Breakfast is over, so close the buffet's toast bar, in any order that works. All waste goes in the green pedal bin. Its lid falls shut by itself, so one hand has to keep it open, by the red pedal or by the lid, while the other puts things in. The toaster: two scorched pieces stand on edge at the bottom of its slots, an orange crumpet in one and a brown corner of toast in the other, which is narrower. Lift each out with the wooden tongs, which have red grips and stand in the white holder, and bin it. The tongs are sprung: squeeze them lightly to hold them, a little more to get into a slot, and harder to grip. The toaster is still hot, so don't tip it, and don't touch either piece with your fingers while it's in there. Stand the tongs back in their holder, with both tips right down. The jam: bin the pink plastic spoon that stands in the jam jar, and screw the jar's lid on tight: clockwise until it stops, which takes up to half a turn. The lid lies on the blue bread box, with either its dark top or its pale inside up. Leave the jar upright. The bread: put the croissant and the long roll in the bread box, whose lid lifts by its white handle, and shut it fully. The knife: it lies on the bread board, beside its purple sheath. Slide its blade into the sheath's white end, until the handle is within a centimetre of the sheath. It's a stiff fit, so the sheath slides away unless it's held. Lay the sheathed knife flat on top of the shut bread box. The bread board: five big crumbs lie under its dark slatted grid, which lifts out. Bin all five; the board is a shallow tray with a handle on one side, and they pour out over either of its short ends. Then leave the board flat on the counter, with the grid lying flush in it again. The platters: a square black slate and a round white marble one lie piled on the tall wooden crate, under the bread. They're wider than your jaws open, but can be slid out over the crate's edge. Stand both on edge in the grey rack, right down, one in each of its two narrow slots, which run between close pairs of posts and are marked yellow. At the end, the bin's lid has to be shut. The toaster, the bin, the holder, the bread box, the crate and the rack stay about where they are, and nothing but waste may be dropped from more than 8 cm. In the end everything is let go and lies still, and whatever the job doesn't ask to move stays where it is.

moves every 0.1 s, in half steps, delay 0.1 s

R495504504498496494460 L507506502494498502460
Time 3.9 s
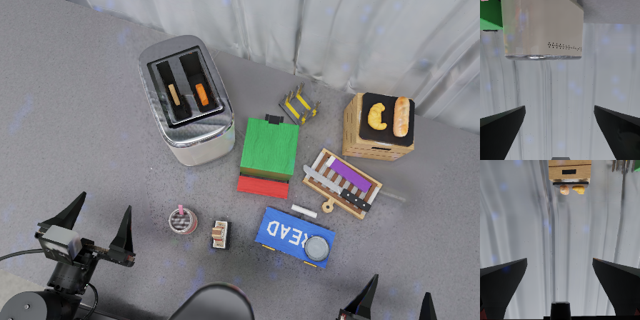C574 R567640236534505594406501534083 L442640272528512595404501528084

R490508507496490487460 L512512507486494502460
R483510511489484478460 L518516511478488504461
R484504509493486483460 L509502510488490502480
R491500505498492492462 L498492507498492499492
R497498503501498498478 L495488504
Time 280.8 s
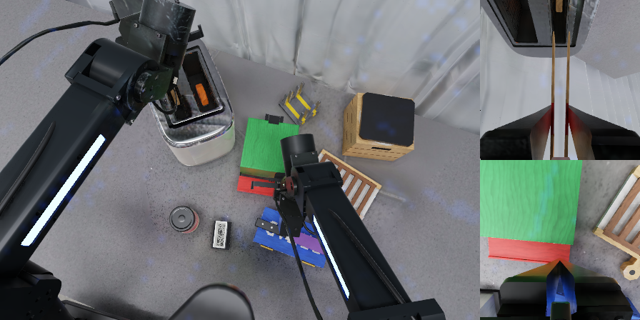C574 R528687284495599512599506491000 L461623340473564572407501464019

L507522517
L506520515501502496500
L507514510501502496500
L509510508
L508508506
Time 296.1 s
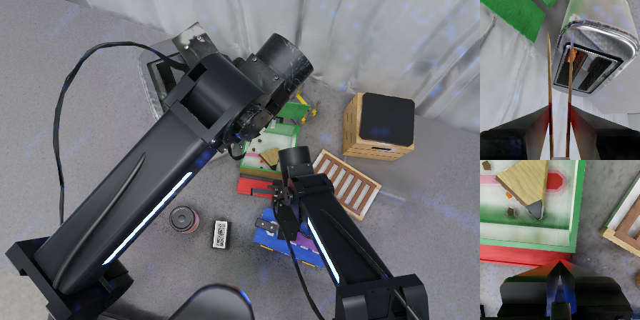C574 R528698282494599513599507491000 L490621318477575562416517448024

R504518493 L469486564516516525500
R505518494 L472498554517514522500
R504520493 L478504544516512518500
R504520493 L484504538515508514500
R505518494 L487500533512506511500
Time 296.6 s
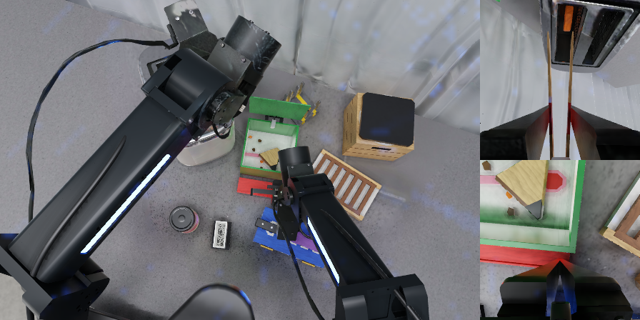C574 R528698282494599513599507491000 L482622331473565571409507459024

R505518494 L488500524509506510500
R504518493 L492494515508504506500
R504518493 L493494512507502504500
R505518494 L493498512507502504500
R504520493 L491502513508502506500
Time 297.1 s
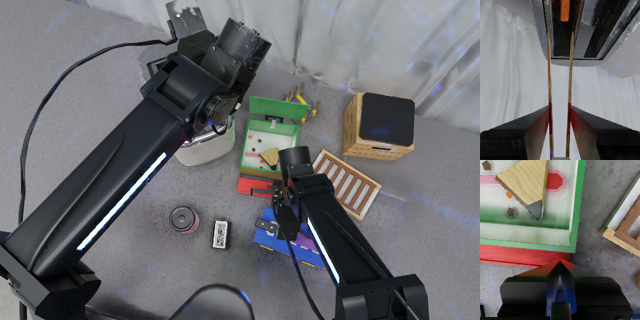C574 R528698282494599513599507491000 L481624335472560575407503463024

R504520493 L491500513508502506500
R505518494 L493498512507502504500
R505518494 L495496510507502502500
R504518493 L496494507
R504518493 L497490505
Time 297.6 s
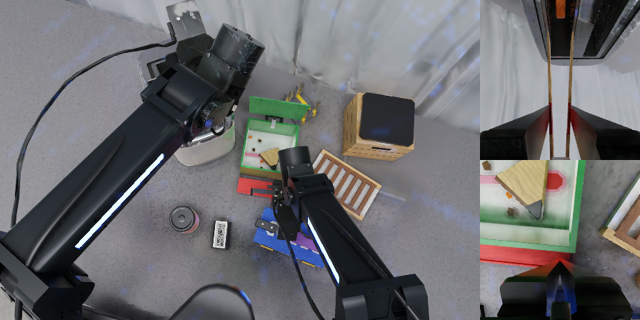C574 R528698282494599513599507491000 L479627337472557577406501465024

R505518494 L499490502
R504520493 L499492502
R504518493 L499492502
R505518494 L499492502
R505518494 L499492502
R504518493 L499492502
R504518493 L499492502
R505518494 L499492502
R505518494 L499492502
R504520493 L499492502
R504518493 L499492502
R505518494 L499492502
R505518494 L498494501
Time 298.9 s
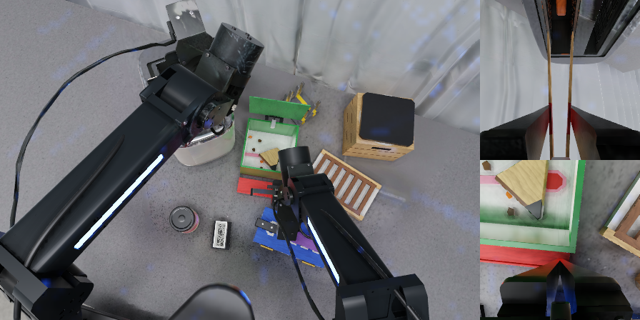C574 R528698282494599513599507491000 L479626337472556578406501465024

R504518493
R504518493
R505518494
R505518494
R504520493
R504518493
R504518493
R505518494
R504520493 L500506500
R504518493 L499510502498500501500
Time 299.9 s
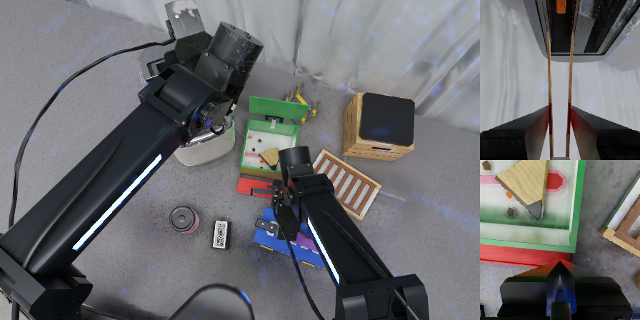C574 R528698282494599513599507491000 L479625337472556578406501465024

R504518493 L501506502
R505518494 L501504502
R505518494 L502512499
R504520493 L502520499
R504518493 L502526501
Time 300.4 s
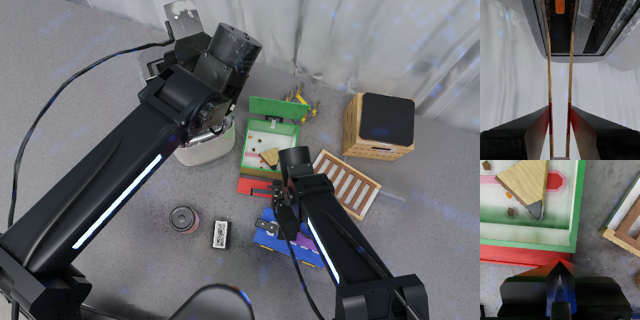C574 R528698282494599513599507491000 L478627337471556578406501465024

R504518493 L502522501
R504518493 L502528501
R504520493 L502534501
R505518494 L503536503
R505518494 L503536503
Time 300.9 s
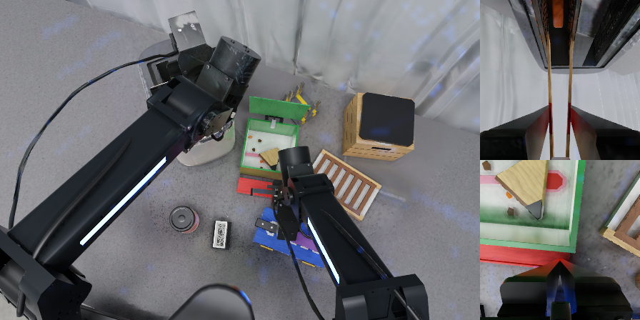C574 R528698282494599513599507491000 L478634337471556577406500465024

R504518493 L502524501
R504518493 L504522501
R505518494 L504524501
R505518494 L502526501
R504518493 L504520501
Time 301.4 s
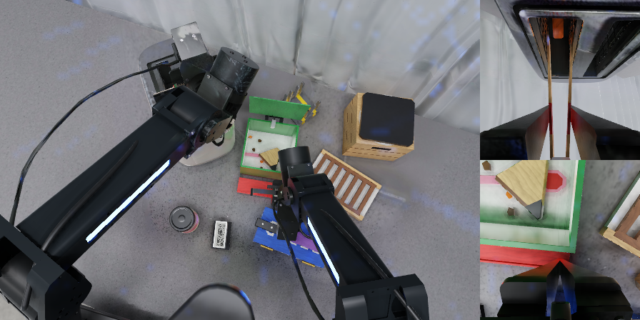C574 R528698282494599513599507491000 L478639337471556578406501465024

R504518493 L505518503
R504520493 L502522501
R505520494 L502526501
R505518494 L502526501
R505518494 L504520501
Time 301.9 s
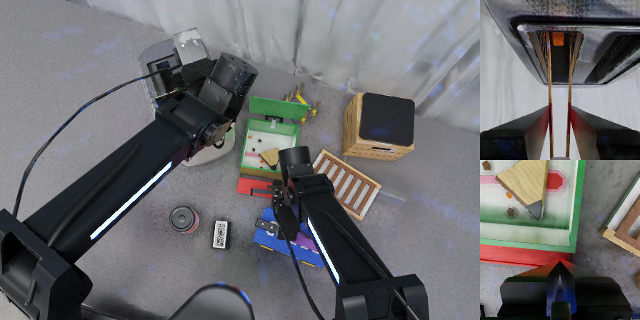C574 R528698282494599513599507491000 L478642337471556578407501465024

R504518493 L504514501
R504520493 L504510501
R504518493 L502510501498502501486
R505518494 L502510501498502501486
R504520493 L502506499498502501491
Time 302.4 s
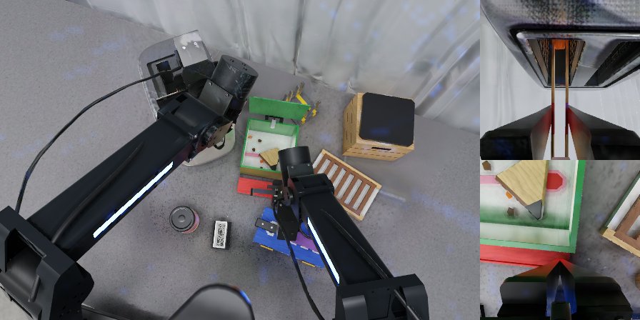C574 R528698282494599513599507491000 L478643337471556578406501465018

R504518493 L502506499498500501493
R505518494 L502506499498500501493
R505518494 L502508499498500501493
R504518493 L502506499
R504518493 L501506498
R505518494 L501506498
R504520493 L501506498
R504518493 L502506499
R504518493 L502506499
R505518494 L501506498
R505518494 L501506498
R504518493 L502506499
R504518493 L501506498
R505518494 L501506498
R505518494 L502506499
R504518493 L501506498
R504518493 L499492498
R505518494 L499478496
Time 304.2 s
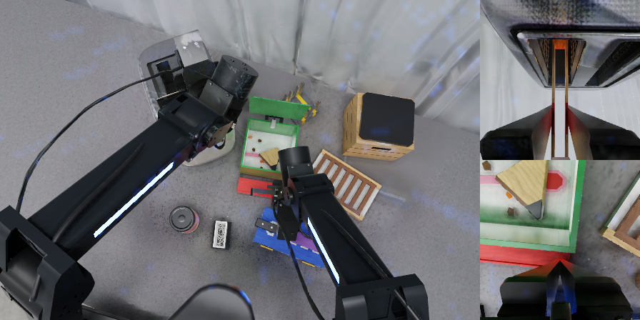C574 R528698282494599513599507491000 L478643337471556578406501465017

R505518494 L499466498
R504520493 L499456498
R504518493 L501444498
R505518494 L501436498
R504520493 L501428498
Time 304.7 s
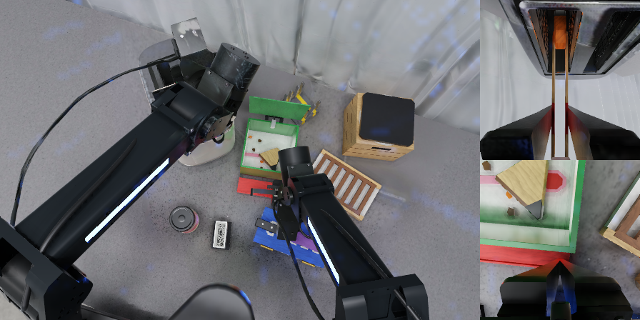C574 R528698282494599513599507491000 L478635337471556577406500465017

R504518493 L501424496
R505518494 L502426493
R505520494 L502432491498504501490
R504518493 L508440477498510499490
R504518493 L517438466497516497490
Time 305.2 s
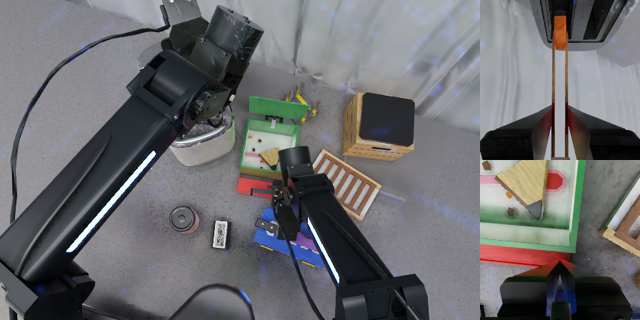C574 R528698282494599513599507491000 L478617337472555578406501466017

R505518494 L528442448498524492490
R505518494 L534446438499530490490
R504518493 L538468432498534488490
R504518493 L545486432498536488490
R505518494 L533494457499524490490
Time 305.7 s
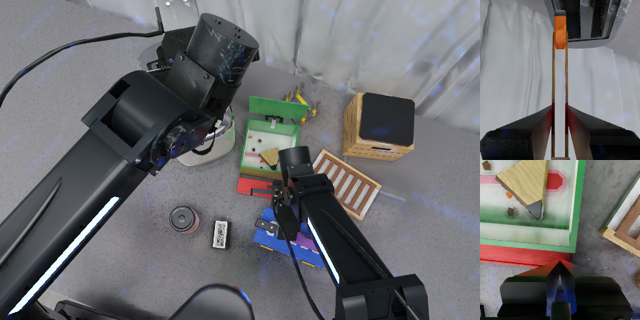C574 R528698282494599513599507491000 L484607324491558581401506485017

R505518494 L534502459501528489490
R504518493 L540514451500534487490
R504518493 L546520451502540487490
R504518493 L547520461506542486490
R505518494 L543528475507542488490
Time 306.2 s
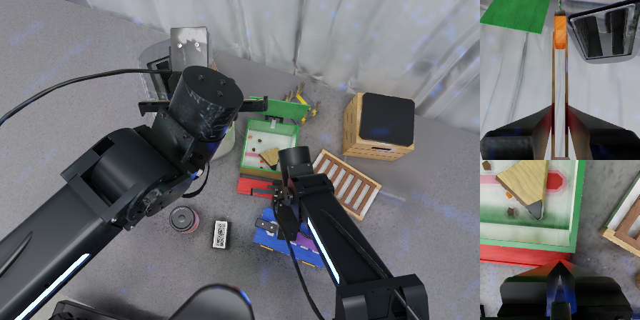C574 R528698282494599513599507491000 L492611312515559579401513509017

R505518494 L540530482509544487490
R504520493 L539536490509544487490
R504518493 L542542494509544487490
R505518494 L542546500509542487490
R505518494 L541550504511540486490
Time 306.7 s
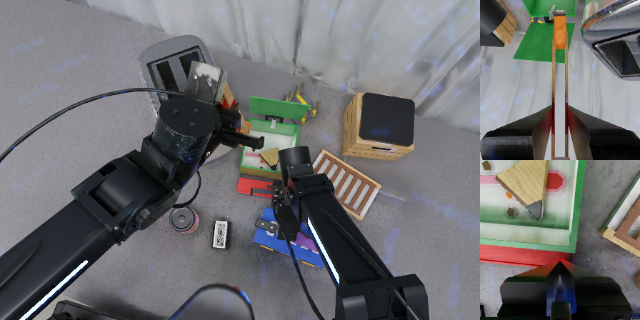C574 R528698282494599513599507491000 L499625308543556571410520539017

R504518493 L528530504508528491490
R504518493 L527530507508526491490
R505518494 L528536510507528489490
R505518494 L523536508506522492490
R504520493 L523528506507520494490
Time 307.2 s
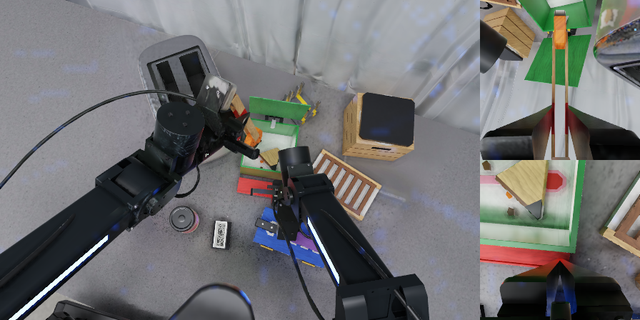C574 R528698282494599513599507491000 L504638310559552562421524556017

R504518493 L523520508508518491490
R504518493 L519526507504518493490
R505518494 L516520504503516495490
R505518494 L513508502505514494490
R504518493 L513506500505512494490
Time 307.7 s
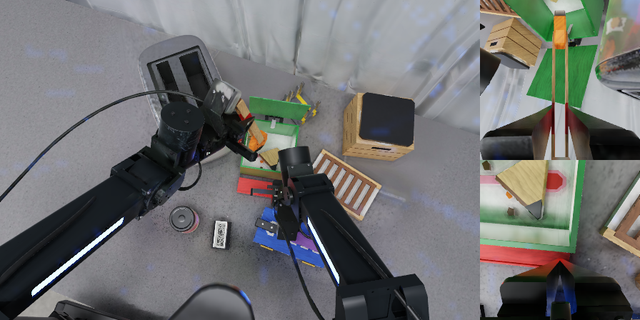C574 R528698282494599513599507491000 L506645312567549556428525564017

R504518493 L513506500503510495490
R505518494 L513506500503510497490
R505518494 L511506501503510497490
R504518493 L511504501503510495490
R504518493 L511504501503510495490
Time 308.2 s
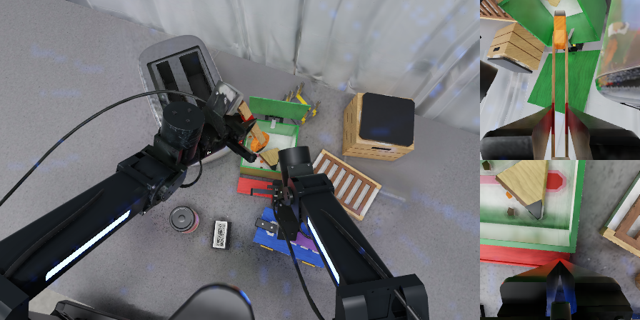C574 R528698282494599513599507491000 L507649313570548553431525568017

R505518494 L511498501503508495490
R504520493 L508494500503506497490
R504518493 L506490498503504497490
R505518494 L506488498503504497490
R504518493 L506488498503504497490
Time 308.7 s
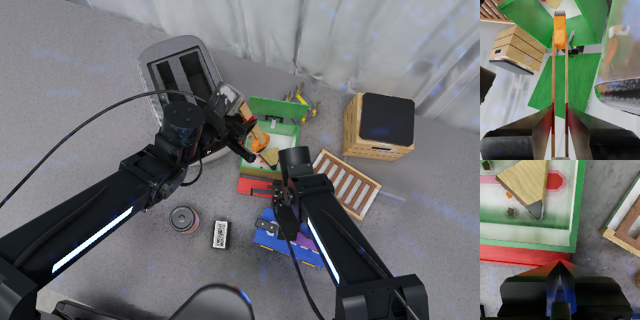C574 R528698282494599513599507491000 L508650313571547552432525569017

R504518493 L506490498
R505518494 L506490498
R505518494 L506490498
R504518493 L506490498
R504518493 L506490498
R505518494 L506492498
R505518494 L504494499
R504520493 L502494499
R504518493 L502496499
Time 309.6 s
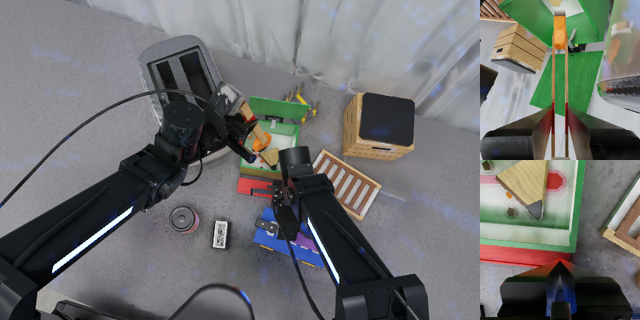C574 R528698282494599513599507491000 L509650313572546552434525571017

R505518494 L502496499
R504518493 L502496499
R504518493 L502496499
R505518494 L502494499
R504520493 L502496499
R504518493
R505518494
R505518494
R504518493 L504494501499500498490
R504518493 L504492501499500496490
R505518494 L504494501
R505518494
R504518493 L502498499499500498514
R504518493 L502500499500500500506
R504520493
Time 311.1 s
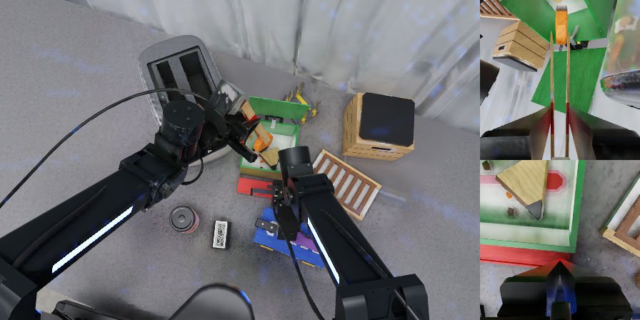C574 R528698282494599513599507491000 L509649313573545551434526571023

R505518494
R504518493
R504518493
R505518494
R505520494
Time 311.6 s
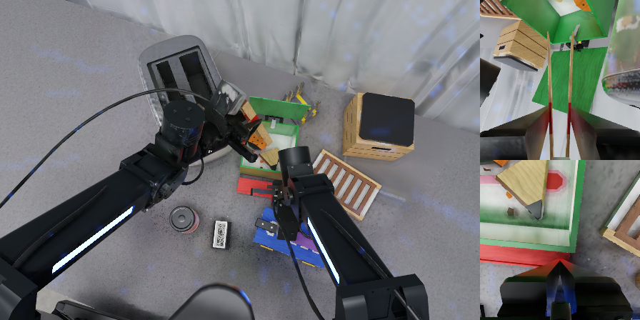C574 R528698282494599513599507491000 L509648313573545551434526571024

R504518493
R504518493
R505518494
R504518493 L498492501
R504518493 L498486501
R504518493 L500480500
R505518494 L500480500
R504520493 L498484499
R504518493 L498484499
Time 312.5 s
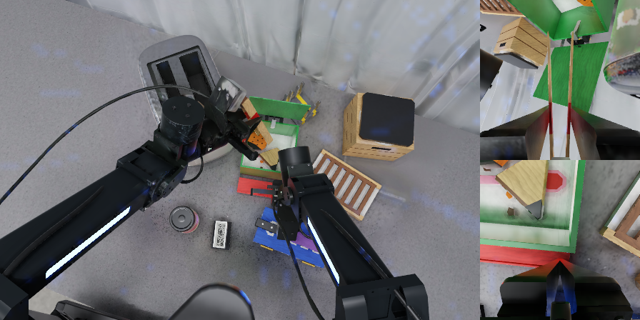C574 R528698282494599513599507491000 L509646313573545551434526571024

R505518494 L500486500
R505518494 L500492500
R504518493
R504518493
R504520493
R505518494
R505518494
R505518494
R504518493
R504518493
R504520493
R505518494
R505518494
R504518493
R504518493 L491482484503510503500
R504520493 L481466470504520507500
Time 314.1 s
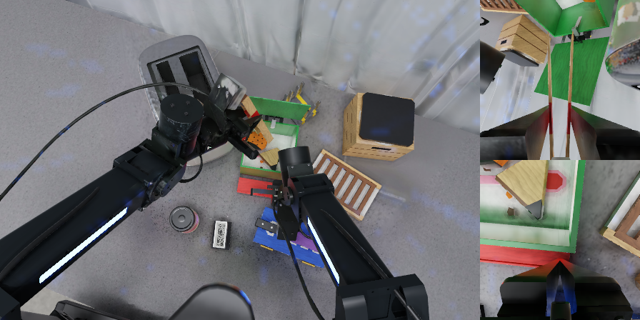C574 R528698282494599513599507491000 L509643313573546551434526571024

R503510497 L473468450507532508500
R502502499 L469484436507538508500
R502496501 L468502426507540508500
R502490501 L468510426507538508500
R503488503 L476510440506530507500
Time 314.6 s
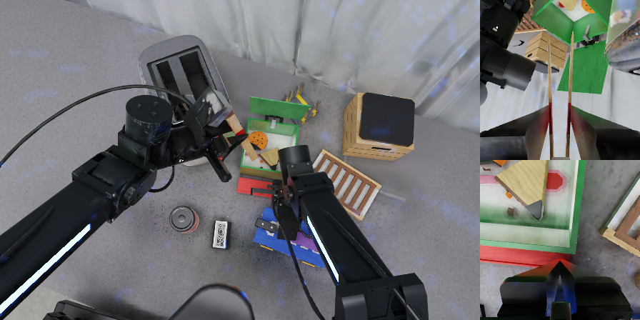C574 R528698282495599512599507491000 L502638300581548535451519585024

R501484504 L476510440506528505500
R502482506 L472514433506530507500
R502482508 L472512435504528507500
R500478508 L474514433504528507500
R500474508 L474518426505530509500
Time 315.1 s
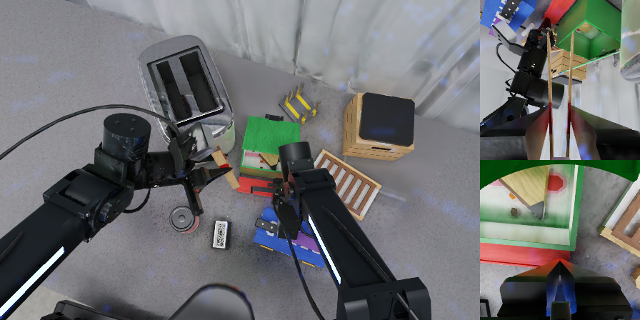C574 R528696282495599511599506491000 L495641286584551520469514594024

R500474508 L478518432505528509500
R502462506502502501500 L481518430503528510500
R503448503 L484522425503530510500
R501446504502504501500 L488520431502528508500
R507456496502514508500 L499528434502528508500
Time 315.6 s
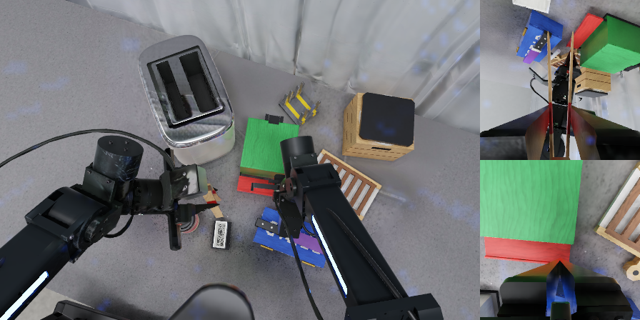C574 R528688283494599511599507490000 L490645271581558505488509599024

R511464488502524512500 L507536431502530508500
R512470492501524510500 L506532444502524506500
R513470494502528512500 L506528458504518505500
R516468489503534516500 L509526466504516505500
R522466491504540520500 L506516479503512503500
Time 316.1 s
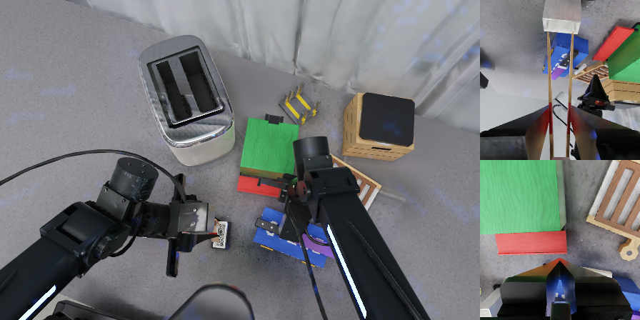C574 R530681280489599513595514473000 L491653258577563492505507600024

R523468499506540519500 L502506493
R524472503506540519500
R525472505506540519500
R526472509504540520500
R527472513504540520500
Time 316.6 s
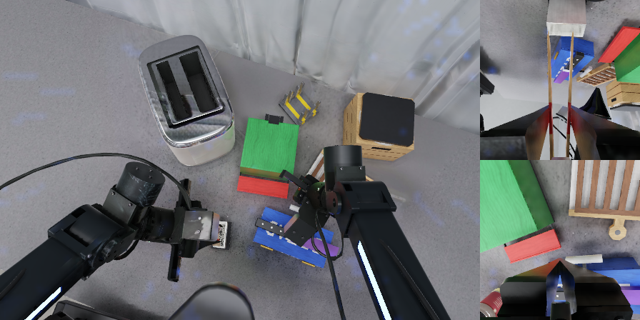C574 R536676279480596520580527446000 L491654256576564490509505599024

R527474513506540519500
R527476515506540519500
R526478517506542521500
R527478519506542521500
R527476521506540521500
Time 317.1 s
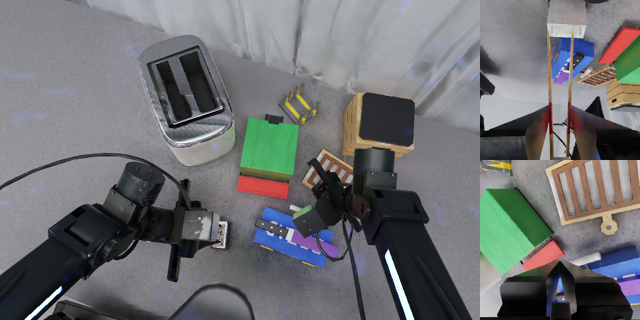C574 R543672280475593528554537425000 L491654256576564490509506599024

R528476525506540521500
R528478525506540519500
R526480526506540519500
R527478527506540521500
R527478527506540521500
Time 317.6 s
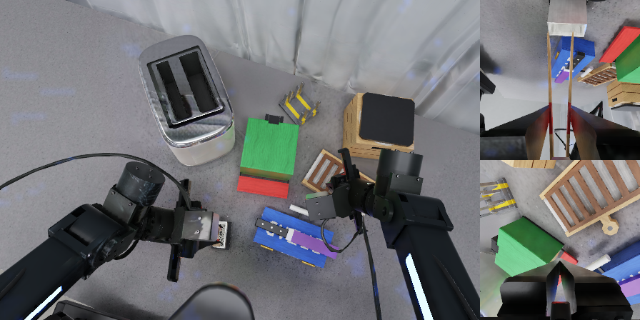C574 R550670284472589537522544413000 L491654256576564489509506599024

R526478530508540521500
R524480531508540521500
R524480532508542521500
R524478532506542519500
R524480532506540519500
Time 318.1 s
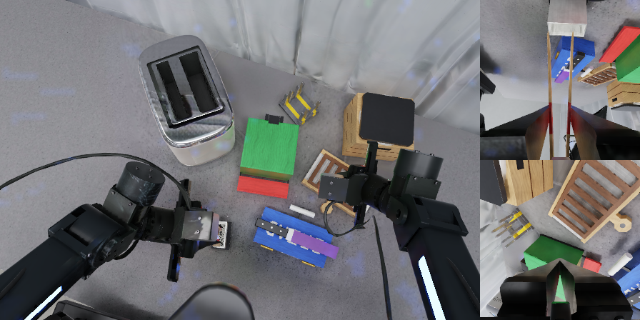C574 R556668288474584548487546412000 L491654256576564489509506599024

R527480534508540519500
R527484536507542517500
R526482538507542517500
R526484538507544517500
R526482538506544515500
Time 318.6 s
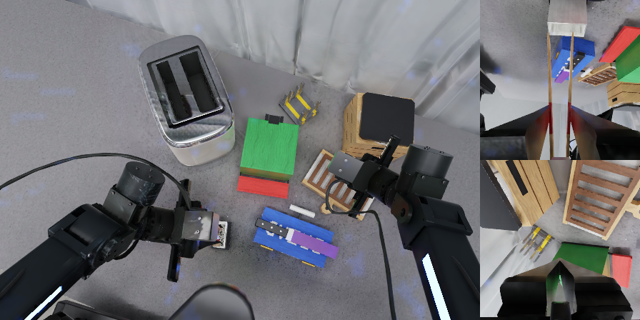C574 R561666294479580556455543422000 L491654256576564489509506599024

R527482540506544515500
R525482541506542515500
R520484540506542515500
R520482540508544514500
R518482540508544514500
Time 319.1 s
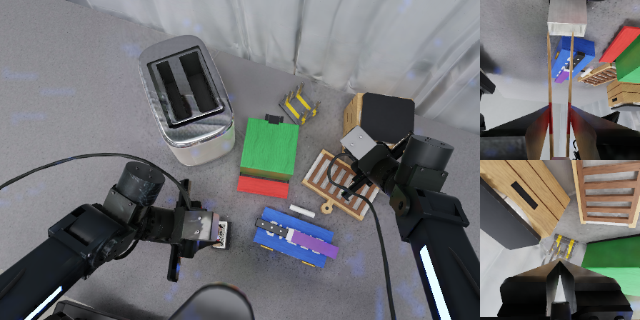C574 R565665300489578562427536442000 L491654256576564489509506599024

R518482540508544514500
R516482541508542514500
R516482541508542514500
R514482542508544514500
R514482540506544515500
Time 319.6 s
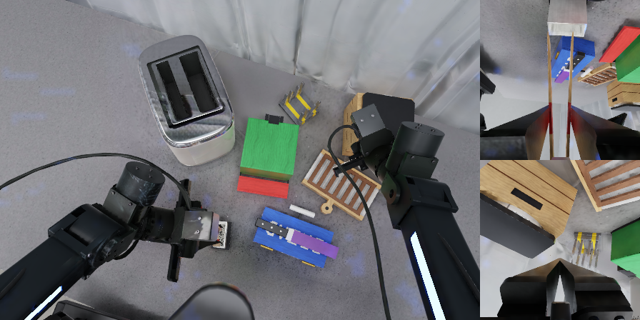C574 R567664307501577564409527469000 L491654256576564489509506599024

R511484538506544515500
R511486538506544515500
R511488536506544515500
R509488537506544515500
R509488537506544515500
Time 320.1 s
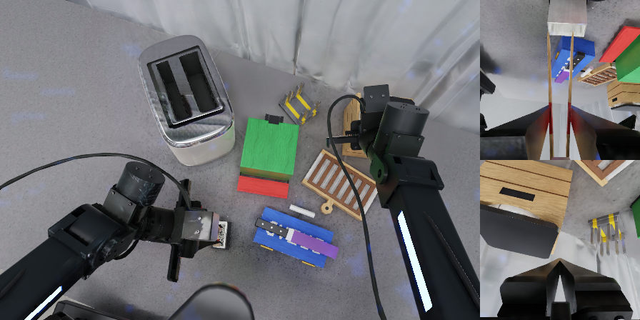C574 R568663315512577563401515500000 L491654256576564489509506599024

R508488533506540513500
R507490525505530509500
R508490521506524507500
R508490521506524505500
R507488523506524505500
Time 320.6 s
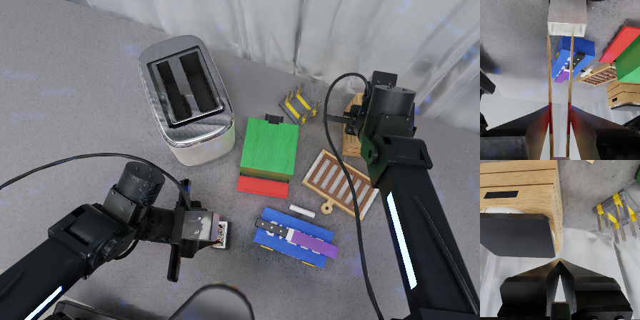C574 R568663320520578559403506524000 L491654256576564489509506599024

R506490521506520505500
R506490519506520505500
R508490519505520503500
R506490515504514501500
R507492510504508499500
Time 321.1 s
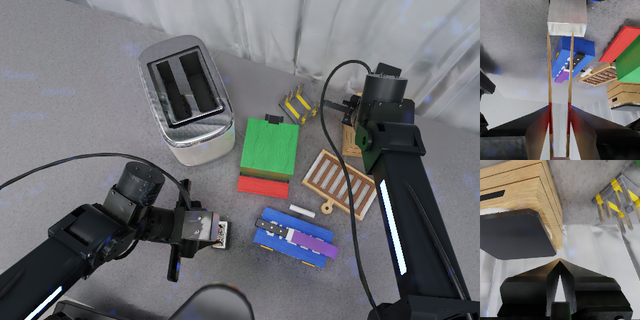C574 R568663323524579557407501537000 L491654256576564489509506599024

R509492508505504496500
R509490508505504496500
R509488510505504496500
R509488510507502496500
R509488510507502496500
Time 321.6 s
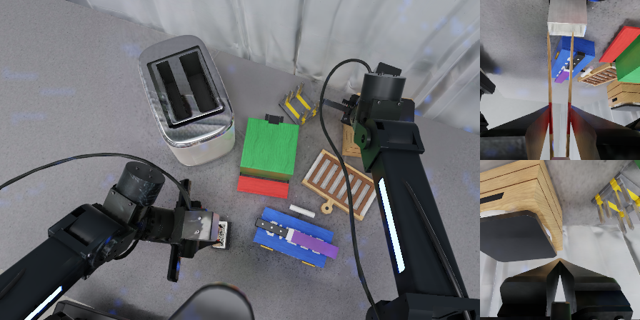C574 R568663323524579556408501539000 L491654256576564489509506599024

R509488510505502496500
R507484510507502496500
R509486510507502496500
R509488510505502496500
R508484512507502496500
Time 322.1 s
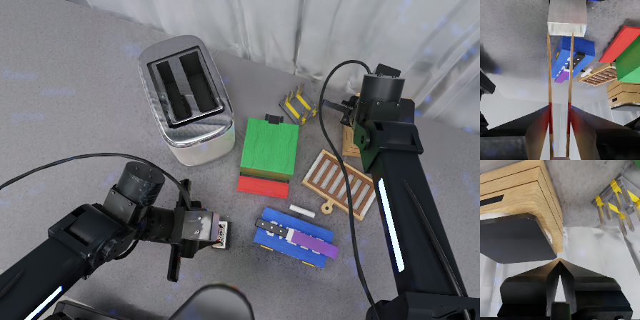C574 R567664323524580555408501539000 L491654256576564489509506599024

R507484510507502496500
R509486510505502496500
R509486510505502496500
R509486510507502496500
R509490508505502496500
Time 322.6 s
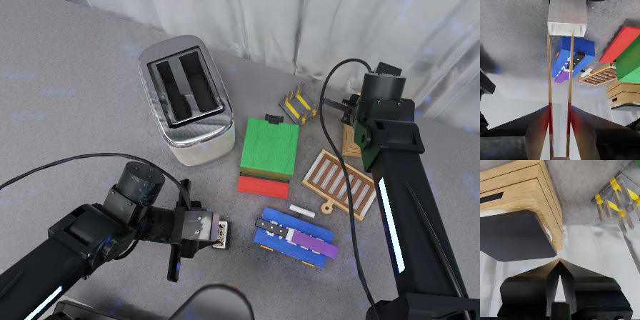C574 R568663323524579556408501539000 L491654256576564489509506599024

R509488510505502496500
R509486510507502496500
R507488510507502496500
R507488510505502496500
R508484512507502496500
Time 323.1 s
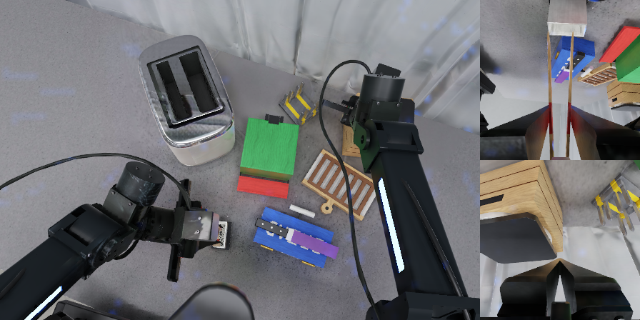C574 R568663323524580555408501539000 L491654256576564489509506599024

R509484510507502496500
R509488510505502496500
R509486510505502496500
R507486510507502496500
R509490508505502496500
